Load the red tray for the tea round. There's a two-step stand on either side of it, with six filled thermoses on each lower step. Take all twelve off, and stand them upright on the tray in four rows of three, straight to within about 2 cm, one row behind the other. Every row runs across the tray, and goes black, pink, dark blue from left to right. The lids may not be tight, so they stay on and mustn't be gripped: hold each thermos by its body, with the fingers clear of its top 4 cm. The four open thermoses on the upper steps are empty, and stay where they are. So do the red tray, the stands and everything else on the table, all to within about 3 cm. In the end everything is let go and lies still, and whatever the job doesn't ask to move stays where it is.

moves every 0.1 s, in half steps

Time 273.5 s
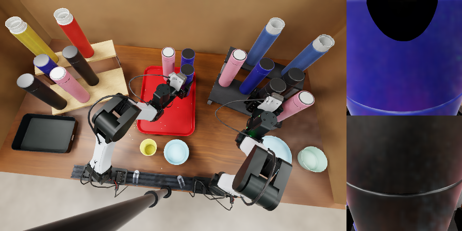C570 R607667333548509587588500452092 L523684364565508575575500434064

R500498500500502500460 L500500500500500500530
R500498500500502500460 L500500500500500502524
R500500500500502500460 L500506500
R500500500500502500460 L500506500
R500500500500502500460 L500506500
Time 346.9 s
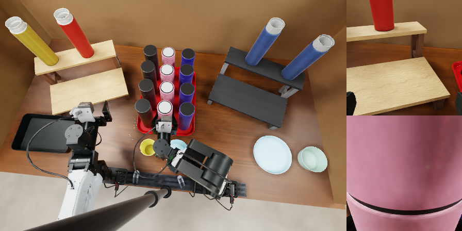C570 R496681318503506600600500497064 L422668323494516599600501506093

R500522500495500495490
R500514500
R500506500
hold
hold
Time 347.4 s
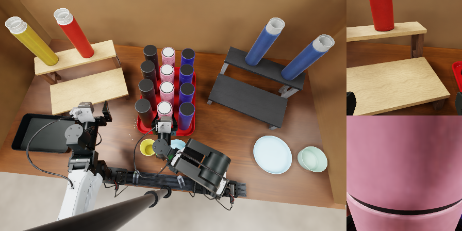C570 R496683318504507600600498497064 L422668323494516599600501506093

hold
hold
R500500500500500500516
R500500500500500500516
R500500500500500500514
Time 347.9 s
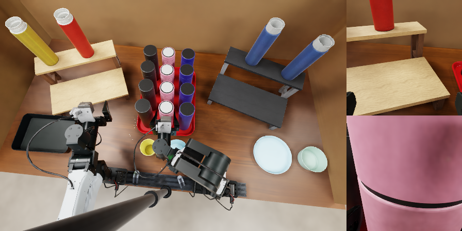C570 R496684318503508600600498497078 L422668323494516599600501506093

hold
hold
hold
R499498492
R500496484498500500500
R499492462494500501500
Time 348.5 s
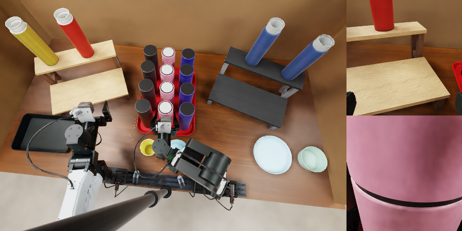C570 R496685318504510599600496497078 L422668323494516599600501506093

R500486441492500503500
R498474422495492509500
R501472415493486511500
R502476421493480509500
R501476433496476513500
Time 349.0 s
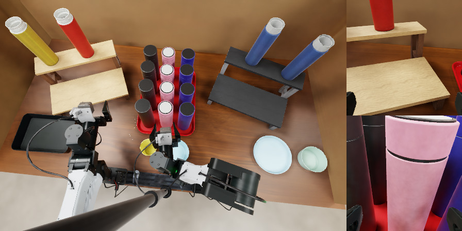C570 R495682304494517598600493507078 L422668323494516599600501506093

R500484452497480510500
R497496464497482504500
R493500479498488502500
R494502487498492500500
R494504489498494498500
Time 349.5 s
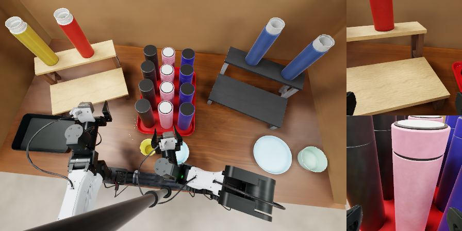C570 R496680298485517597599498515078 L422668323494516599600501506093

R497502490
R497500490
R497500492
R499502494
R499502496
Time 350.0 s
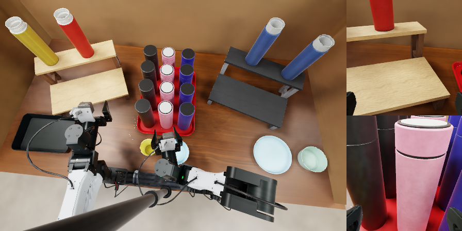C570 R495680298484518597599498517078 L422668323494516599600501506093

hold
hold
hold
hold
hold
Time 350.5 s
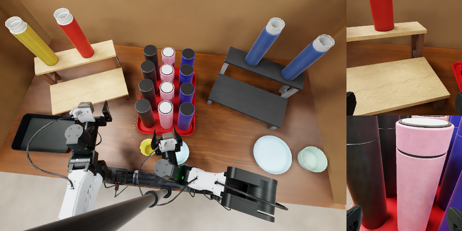C570 R495680297483518597598498517078 L422668323494516599600501506093

hold
hold
hold
hold
hold
